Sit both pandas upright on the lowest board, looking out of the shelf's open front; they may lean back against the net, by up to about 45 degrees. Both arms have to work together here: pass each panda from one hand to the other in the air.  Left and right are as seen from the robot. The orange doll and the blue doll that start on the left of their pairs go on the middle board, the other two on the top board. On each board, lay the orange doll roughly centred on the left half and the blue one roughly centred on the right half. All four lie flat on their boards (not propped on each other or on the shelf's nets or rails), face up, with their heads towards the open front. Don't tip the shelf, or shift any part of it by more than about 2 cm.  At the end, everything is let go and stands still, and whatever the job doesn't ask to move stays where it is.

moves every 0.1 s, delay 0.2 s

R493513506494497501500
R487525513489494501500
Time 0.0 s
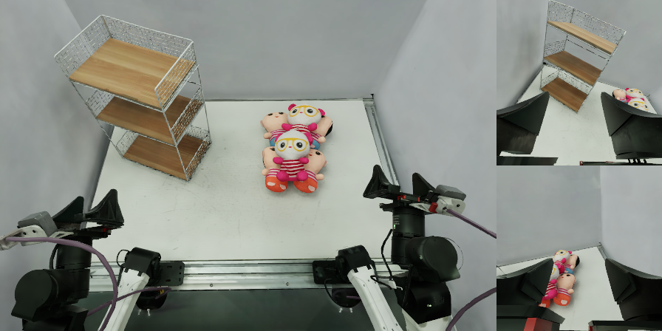C559 R584636334516477596598513487086 L415638318487482597594468507086

R484530516487492501500
R477537520483488502500
R474540521482486502500
R476534517484488503500
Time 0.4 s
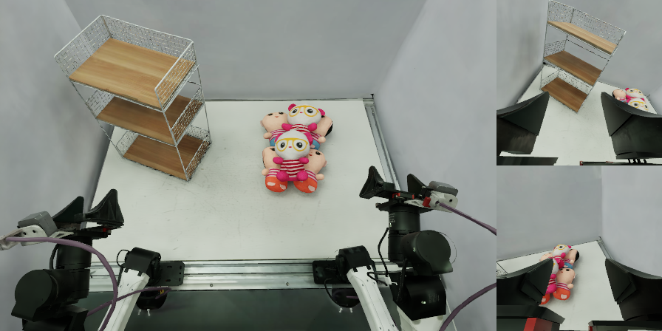C559 R582643337514487598599512488086 L415638318487482597594468507086

R476535517484488503500
R475535516483489504500
R478529513486491503500
R476532514485490503486
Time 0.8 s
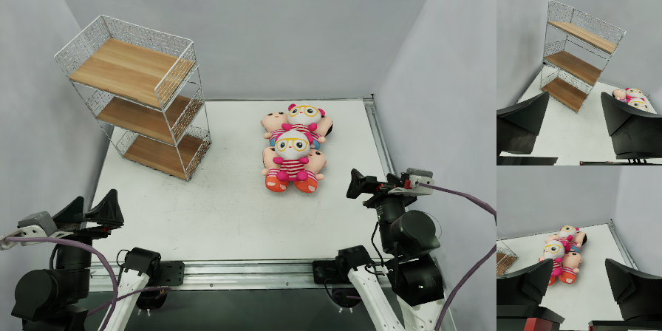C559 R576652342504502600599512496086 L415638318487482597594468507086

R478534515484491504486
R485526512488495504490
R481529513487493504500
R477530513486491504500
